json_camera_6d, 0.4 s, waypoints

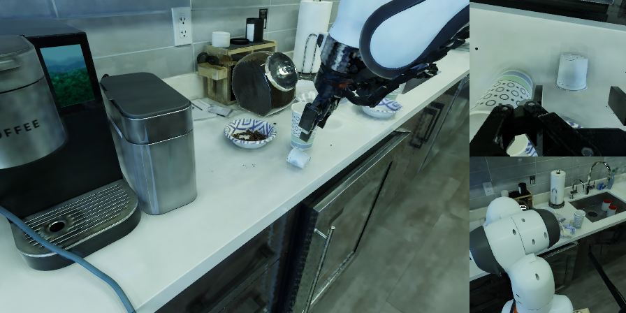R 182 -60 641, -13 69 71, -66 48 -58, 72. Camera 404, 2 -84 -55
{"arm": {"position": [0.182, -0.060, 0.641], "rotation": [0.743, 0.540, -0.396, -0.657, 0.476, -0.585], "gripper": 0.072}}

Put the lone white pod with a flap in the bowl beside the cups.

{"arm": {"position": [0.170, -0.065, 0.645], "rotation": [0.738, 0.560, -0.377, -0.659, 0.477, -0.581], "gripper": 0.072}}
